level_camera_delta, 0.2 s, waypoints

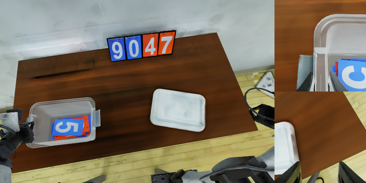R 465 642 168, -2 88 48, 93 19 -32, 44. L -440 692 134, -6 74 67, 99 -2 12, 18. Camera 853, 0 93 37, 100 0 0

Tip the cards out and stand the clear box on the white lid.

R499494500501500498501 L503490503504500499482
